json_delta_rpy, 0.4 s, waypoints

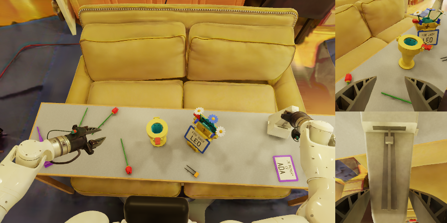R 573 -611 397, 69 -13 -72, 22 98 3, 48. L 397 279 468, 52 -63 -58, -78 -63 0, 43. Camera 12 -34 1450, 46 2 -89, 4 -100 -1

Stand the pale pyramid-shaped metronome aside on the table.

{"right": {"position": {"x": 15.2, "y": -8.9, "z": 2.4}, "rotation": {"roll": -2.0, "pitch": -0.5, "yaw": -2.5}, "grip": 0.06}, "left": {"position": {"x": -0.1, "y": -0.1, "z": 0.0}, "grip": 0.52}}
